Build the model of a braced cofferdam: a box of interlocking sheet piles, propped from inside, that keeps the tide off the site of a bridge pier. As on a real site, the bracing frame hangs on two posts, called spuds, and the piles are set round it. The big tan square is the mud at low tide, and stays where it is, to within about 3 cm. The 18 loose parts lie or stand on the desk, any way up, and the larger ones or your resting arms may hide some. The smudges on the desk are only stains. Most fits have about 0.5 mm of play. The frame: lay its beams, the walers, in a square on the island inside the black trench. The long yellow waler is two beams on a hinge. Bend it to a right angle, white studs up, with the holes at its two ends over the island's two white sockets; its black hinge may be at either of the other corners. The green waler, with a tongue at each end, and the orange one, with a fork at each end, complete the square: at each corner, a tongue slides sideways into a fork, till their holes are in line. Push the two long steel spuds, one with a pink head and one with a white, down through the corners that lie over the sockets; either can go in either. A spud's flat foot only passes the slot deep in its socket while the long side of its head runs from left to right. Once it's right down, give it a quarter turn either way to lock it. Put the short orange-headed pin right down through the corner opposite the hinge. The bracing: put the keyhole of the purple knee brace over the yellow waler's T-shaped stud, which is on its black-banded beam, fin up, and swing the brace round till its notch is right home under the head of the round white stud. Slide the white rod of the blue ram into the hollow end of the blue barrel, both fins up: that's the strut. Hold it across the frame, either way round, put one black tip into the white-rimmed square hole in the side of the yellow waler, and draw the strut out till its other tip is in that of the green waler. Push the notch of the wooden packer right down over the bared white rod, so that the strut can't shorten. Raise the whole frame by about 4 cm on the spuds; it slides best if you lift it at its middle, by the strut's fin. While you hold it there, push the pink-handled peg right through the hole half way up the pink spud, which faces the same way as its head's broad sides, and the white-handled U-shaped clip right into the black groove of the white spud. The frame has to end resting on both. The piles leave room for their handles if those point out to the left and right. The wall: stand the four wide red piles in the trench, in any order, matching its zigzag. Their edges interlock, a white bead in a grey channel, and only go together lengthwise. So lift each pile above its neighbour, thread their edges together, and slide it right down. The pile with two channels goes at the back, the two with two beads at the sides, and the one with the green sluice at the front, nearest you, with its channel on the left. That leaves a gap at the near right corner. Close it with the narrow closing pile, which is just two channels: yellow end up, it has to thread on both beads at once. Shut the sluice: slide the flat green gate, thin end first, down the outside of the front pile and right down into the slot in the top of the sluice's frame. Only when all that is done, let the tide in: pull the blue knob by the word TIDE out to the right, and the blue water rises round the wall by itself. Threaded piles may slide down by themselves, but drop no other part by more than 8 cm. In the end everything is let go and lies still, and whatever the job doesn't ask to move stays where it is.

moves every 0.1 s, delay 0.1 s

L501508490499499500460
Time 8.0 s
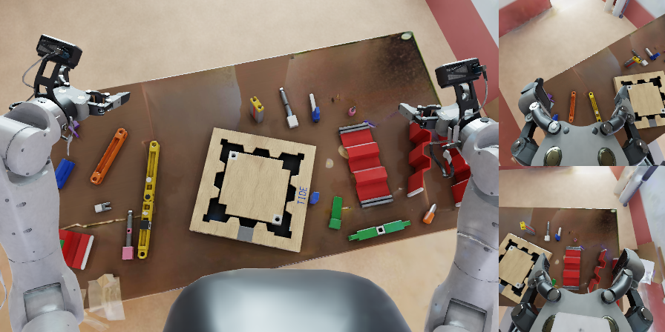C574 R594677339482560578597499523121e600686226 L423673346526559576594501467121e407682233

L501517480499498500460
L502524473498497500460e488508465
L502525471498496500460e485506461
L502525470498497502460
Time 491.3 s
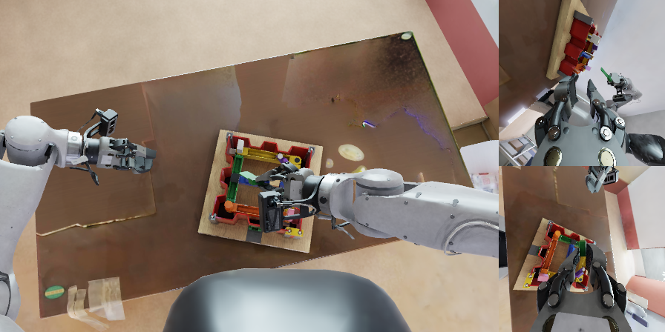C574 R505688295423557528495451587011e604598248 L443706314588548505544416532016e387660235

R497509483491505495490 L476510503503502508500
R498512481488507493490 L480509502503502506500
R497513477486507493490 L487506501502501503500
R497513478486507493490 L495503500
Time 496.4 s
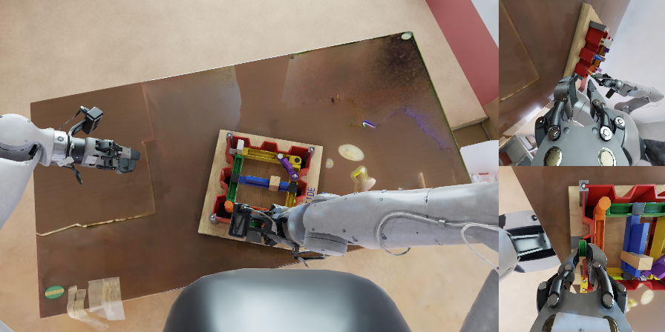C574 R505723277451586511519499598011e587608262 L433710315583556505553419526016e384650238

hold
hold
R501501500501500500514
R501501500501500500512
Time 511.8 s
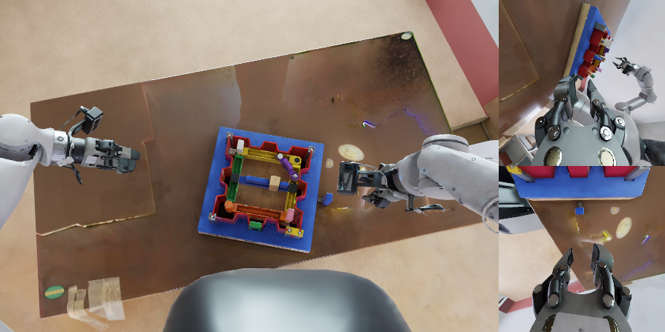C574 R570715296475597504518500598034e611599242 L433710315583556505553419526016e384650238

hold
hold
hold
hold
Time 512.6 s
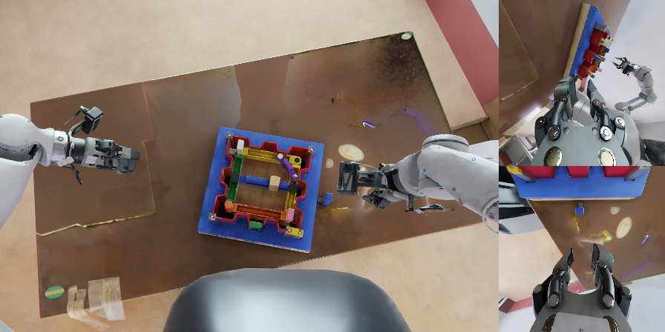C574 R570715296475597504519500598034e611599242 L433710315583556505553419526016e384650238

done
